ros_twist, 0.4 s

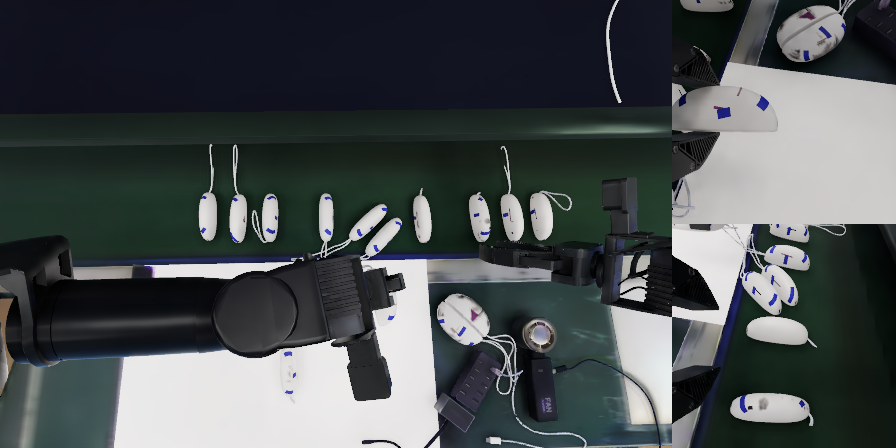R 247 -279 101, 25 58 -77, 17 -81 -56, 51. L 189 -75 97, 10 -34 -94, -16 92 -35, 41. Camera 165 19 752, 20 -3 -98, -2 -100 2

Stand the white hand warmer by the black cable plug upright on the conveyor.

right_twist: {linear: {x: -0.076, y: 0.237, z: 0.044}, angular: {x: 0.88, y: 0.19, z: 0.32}}
right_gripper: {position: 0.052}
left_twist: {linear: {x: 0.091, y: -0.054, z: 0.014}, angular: {x: -0.34, y: -0.03, z: 0.47}}
left_gripper: {position: 0.030}
